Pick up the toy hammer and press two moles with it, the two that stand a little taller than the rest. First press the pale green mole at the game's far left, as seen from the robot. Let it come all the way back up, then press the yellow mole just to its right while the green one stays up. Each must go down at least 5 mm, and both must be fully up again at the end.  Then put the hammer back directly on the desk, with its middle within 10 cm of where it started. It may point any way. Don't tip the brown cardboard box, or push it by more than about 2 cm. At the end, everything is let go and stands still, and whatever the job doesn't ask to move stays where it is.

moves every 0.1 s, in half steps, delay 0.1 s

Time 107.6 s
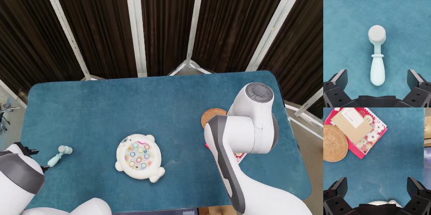C564 R564727327500600500497500400085e560643209 L371780321536586536567503426085e418637260

hold
hold
hold
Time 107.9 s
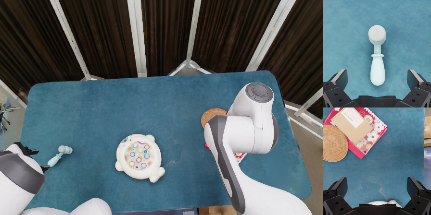C564 R564727327500600500497500400085e560643209 L371780321536586536567503426085e418637260

done
